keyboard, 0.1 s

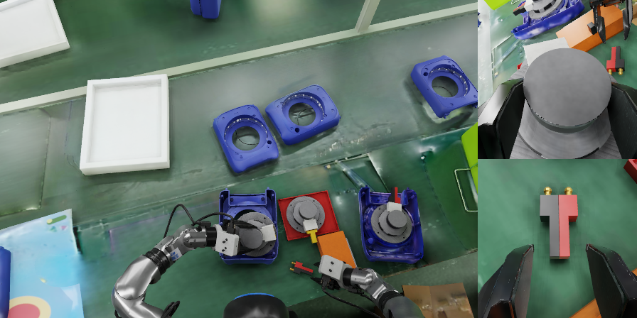R 216 1128 163, -68 70 23, 33 1 94, 35. L 30 980 227, 92 38 7, -12 45 -89, 52. Camera 1167, 0 91 42, 100 0 0

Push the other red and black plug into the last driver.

R> a3 f3 w1 x1 L> x41
